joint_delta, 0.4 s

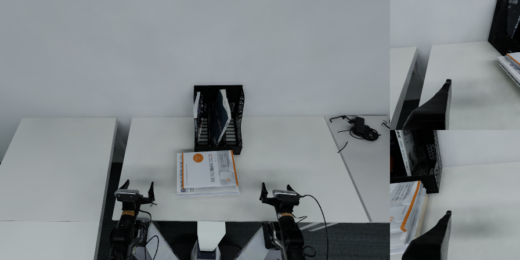R joints 2 -2 3 -8 25 11, 169 -303 133, 93 -4 -37, -6 -100 -5, 99. L joints -1 -1 -1 -7 22 8, 169 281 157, 96 -3 -29, -5 -100 -4, 99. Camera -123 16 1021, 55 3 -83, 2 -100 -3

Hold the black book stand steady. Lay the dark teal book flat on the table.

R497591431515490485456 L469634480452379547470
